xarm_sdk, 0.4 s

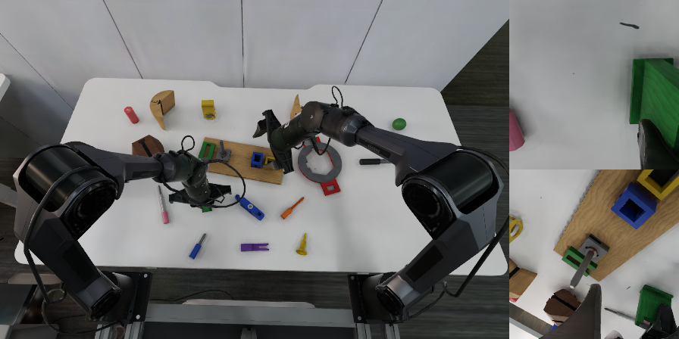R 347 -33 158, 17 48 -86, -87 -34 -36, 79. L 233 136 41, -3 0 -100, 17 -99 -1, 14. Camera -12 3 765, 44 -2 -90, 0 -100 2
right.set_servo_cartesian([347.5, -33.0, 158.0, -157.4, 21.2, -60.2])
right.set_gripper_position(681)
left.set_servo_cartesian([232.9, 136.0, 40.8, -179.6, 1.5, 9.9])
left.set_gripper_position(118)

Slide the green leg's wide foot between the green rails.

right.set_gripper_position(686)
left.set_servo_cartesian([234.4, 135.9, 48.0, -179.8, 1.2, 9.9])
left.set_gripper_position(0)
